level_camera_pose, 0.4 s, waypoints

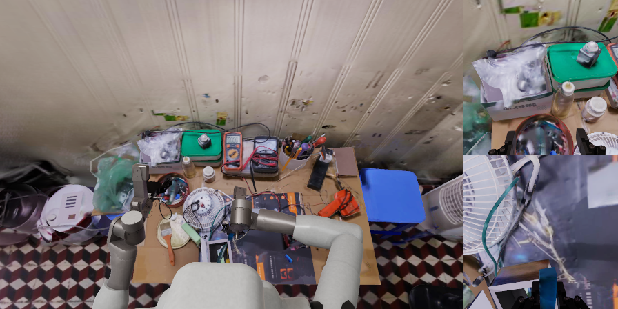R -14 1196 239, -15 99 -3, 98 14 -15, 18. L -281 1019 401, 10 56 82, 99 -2 -11, 70. Camera 1292, -1 90 44, 100 1 0
R496799310485599497598514485018 L430755350510556582599498489070

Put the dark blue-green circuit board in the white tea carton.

R482800295477597492593519467004
